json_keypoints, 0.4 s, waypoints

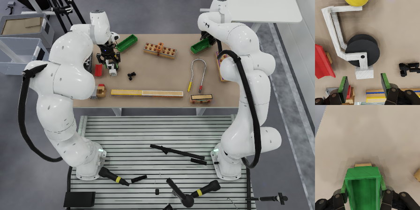R 752 -346 18, 0 0 -100, -83 -55 0, 53. L 517 301 66, -27 -2 -96, 7 -100 0, 62. Camera -192 -1 1043, 41 1 -91, 0 -100 -1
{"right": {"points": [752.2, -346.3, 137.9, 782.5, -326.2, 17.9, 721.7, -366.4, 17.9]}, "left": {"points": [549.5, 304.1, 181.5, 519.9, 260.5, 66.2, 514.2, 342.4, 65.9]}}

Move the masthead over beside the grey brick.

{"right": {"points": [711.3, -360.5, 188.6, 724.6, -351.6, 68.6, 697.3, -369.5, 68.7]}, "left": {"points": [549.4, 304.2, 181.7, 519.8, 260.8, 66.4, 514.2, 342.5, 66.1]}}
